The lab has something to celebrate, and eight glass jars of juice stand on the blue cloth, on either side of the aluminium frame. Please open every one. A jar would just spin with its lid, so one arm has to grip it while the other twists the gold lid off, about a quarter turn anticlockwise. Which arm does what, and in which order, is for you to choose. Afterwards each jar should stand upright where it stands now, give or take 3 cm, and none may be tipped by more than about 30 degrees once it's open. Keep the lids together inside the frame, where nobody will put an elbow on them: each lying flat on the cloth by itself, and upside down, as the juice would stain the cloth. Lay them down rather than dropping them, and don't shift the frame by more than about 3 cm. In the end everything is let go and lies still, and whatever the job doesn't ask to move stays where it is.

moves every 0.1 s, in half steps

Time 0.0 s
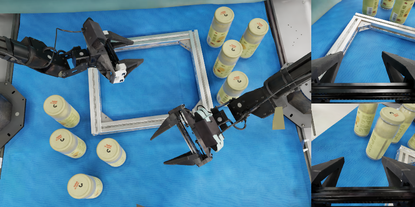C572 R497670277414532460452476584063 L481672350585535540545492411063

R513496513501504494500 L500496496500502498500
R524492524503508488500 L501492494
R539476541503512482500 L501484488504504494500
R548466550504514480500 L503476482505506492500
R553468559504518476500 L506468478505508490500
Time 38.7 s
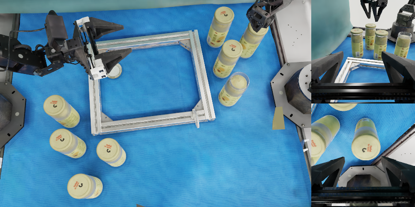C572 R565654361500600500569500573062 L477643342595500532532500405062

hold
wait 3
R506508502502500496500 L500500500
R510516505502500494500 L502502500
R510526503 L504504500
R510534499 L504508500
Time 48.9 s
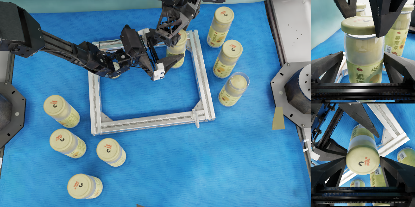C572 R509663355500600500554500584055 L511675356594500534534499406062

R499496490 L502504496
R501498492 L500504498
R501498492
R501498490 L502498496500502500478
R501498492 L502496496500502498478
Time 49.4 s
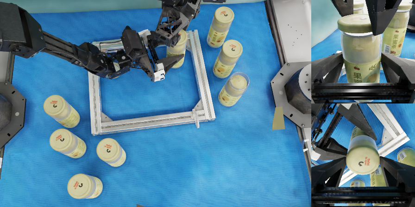C572 R509663355500600500554500584055 L512675355594500533533499406054

R499498490500496500490 L500494502500500498487
R501498490500494500490 L500496500500500498486
R501498492500480500490 L500496502500500498486
R501498492500466500490
R499498492500446500490
R501498492500434500490 L500496502
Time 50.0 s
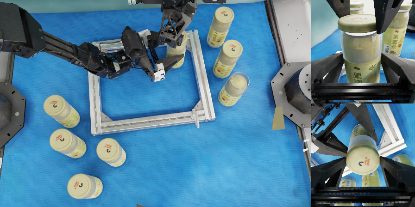C572 R509663355500600500533500594055 L512675355594500533533500406054

R501498492500418500490
R501498494500408500490 L500496502
R501500494500396500490 L500496500
R500498496500388500490 L500498504
R500498498500382500490
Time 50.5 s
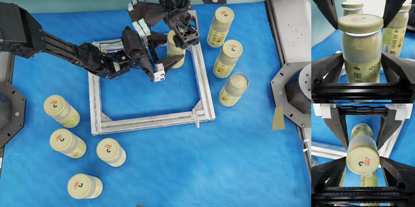C572 R509663354499600500463499593055 L512675355594500533533500406054

R502498500500380500490
R500498498500382500490 L500496502
R502498500500386500490
R500488500500430500490
R500478502500474500490
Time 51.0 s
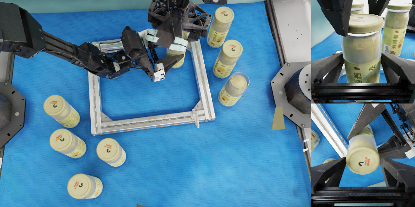C572 R510663354499600500405500531055 L512675355594500533533499406054

R498476502
R496470502
R496468502
R496464502
R496464502
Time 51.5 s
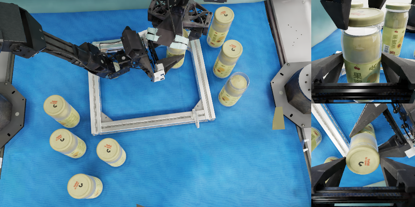C572 R511661354501600499405501530055 L512675355594500533533499406054

R494460501
R494462505501500506490
R492464503501498508490
R492470503501500508490
R492472503501500506490
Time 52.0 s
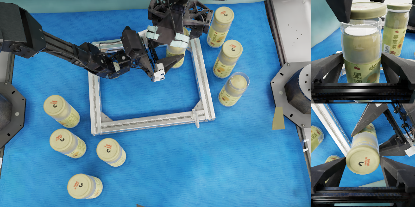C572 R511659354502600499405502530055 L512675355594500533533499406054

R492474503501500506490
R494472503501500506490
R492474503501500506490
R494482503
R496488502
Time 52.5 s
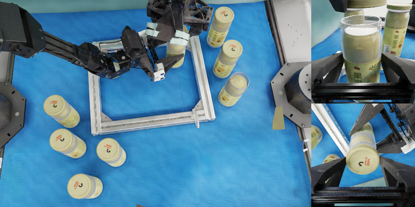C572 R510657354500600500405500530055 L512675355594500533533499406054

R500492502
hold
hold
hold
hold
hold
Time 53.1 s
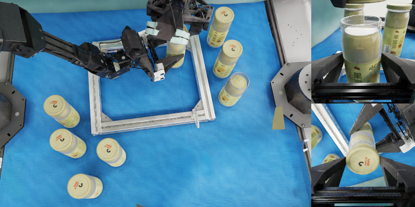C572 R510656354499600500405499530055 L512675355594500533533499406054

R496498496501498508490 L500500498500500500514
R493498489503496514490 L500500502500500500509
R488498477504492520490 L500500500500500500507
R487502469504490522490 L498506502
R481502458506488529490 L488500497
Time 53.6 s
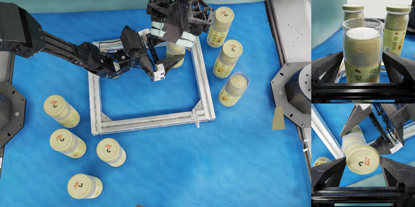C572 R507653352484599503405484526055 L512674355594499533533499406062

R480500454505488533490 L478496496500498498500
R478500450505488535490 L463498489
R478502448507488537490 L451500486
R476502446507488539490 L438506479
R477500444507488539490 L428508474
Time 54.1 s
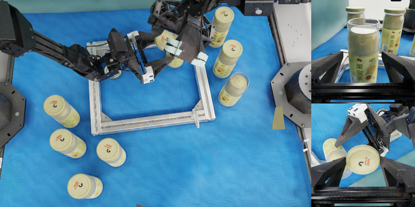C572 R501650343454589506413454516055 L502673352594497534534499406062

R475502444505488539490 L427500464499506508500
R477502444505490541490 L429490456497514512500
R478500446505490541490 L440478449497520514500
R480502448503490538490 L447476443497522518500
R487506461502494526490 L461488457499516516500
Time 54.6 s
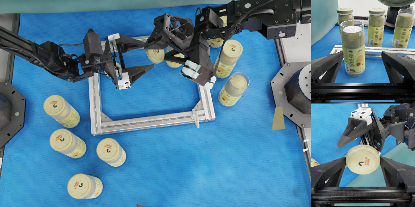C572 R495646332428569505431428507055 L490666343597502523523500403062

R491508465500494524490 L466484453499516514500
R489506463500494528490 L464480449497518514500
R491508467500494524490 L470482453497516512500
R493506467500494526490 L474480452499514510500
R493506467499494530490 L475476444499512510500
